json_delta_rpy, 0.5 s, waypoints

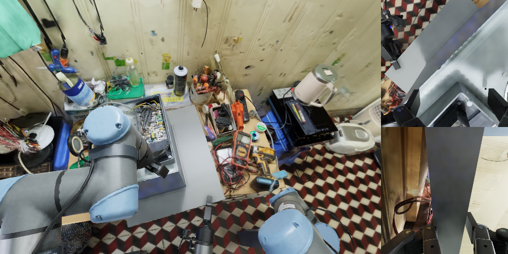R 223 -24 84, 94 -33 7, -1 18 98, 38. L 319 203 362, 2 -17 -99, 65 75 -12, 87. Camera 122 165 979, 46 -16 -87, -17 -98 9

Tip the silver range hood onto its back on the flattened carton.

{"right": {"position": {"x": -2.9, "y": -7.8, "z": 9.0}, "rotation": {"roll": -1.7, "pitch": -0.4, "yaw": -0.2}, "grip": 0.00}, "left": {"position": {"x": -3.7, "y": 0.3, "z": 2.8}, "rotation": {"roll": -1.1, "pitch": 0.0, "yaw": 0.0}}}
